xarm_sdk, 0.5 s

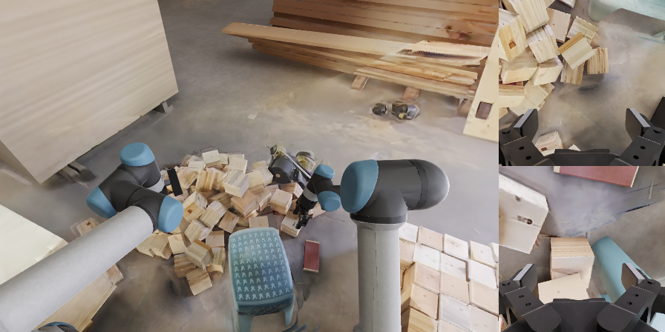R 580 -183 205, -17 33 -93, -98 6 20, 85. L 437 315 498, 2 -2 -100, -93 -36 -2, 85. Camera -71 42 1226, 71 -2 -71, -5 -100 -2
right.set_servo_cartesian([580.1, -183.0, 205.1, 167.8, 18.1, -97.6])
right.set_gripper_position(848)
left.set_servo_cartesian([437.3, 315.1, 498.1, -179.1, -1.3, -69.1])
left.set_gripper_position(849)

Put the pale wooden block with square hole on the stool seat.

right.set_servo_cartesian([580.0, -183.0, 204.9, 167.8, 18.1, -97.6])
right.set_gripper_position(850)
left.set_servo_cartesian([487.4, 271.0, 316.7, -179.6, -0.1, -101.7])
